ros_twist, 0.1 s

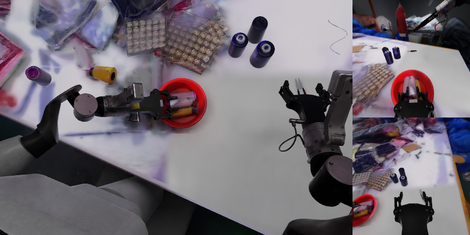R 470 -330 212, 79 23 -57, 27 -96 -1, 71. L 348 -31 54, 44 -78 -44, -87 -50 1, 27. Camera 215 -142 856, 12 11 -99, 37 -93 -5

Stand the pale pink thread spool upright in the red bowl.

right_twist: {linear: {x: 0.000, y: 0.000, z: 0.000}, angular: {x: 0.00, y: 0.00, z: 0.00}}
right_gripper: {position: 0.071}
left_twist: {linear: {x: -0.006, y: 0.010, z: 0.094}, angular: {x: 0.00, y: 0.00, z: 0.00}}
left_gripper: {position: 0.011}
